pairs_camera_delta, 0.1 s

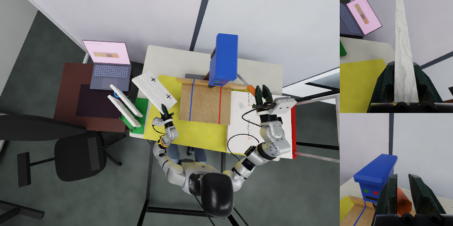R 351 -97 447, -8 -98 18, 99 -10 -7, 17. L -47 -38 673, -36 -90 24, 53 -41 -74, 18. Camera 884, 0 -13 -99

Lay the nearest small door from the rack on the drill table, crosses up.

R: position x=+0 y=+0 z=+0 rotation rx=+0.1 ry=+0.0 rz=-0.1 grip=-1 | L: position x=+29 y=+5 z=-1 rotation rx=+6.5 ry=+4.8 rz=+2.8 grip=-18
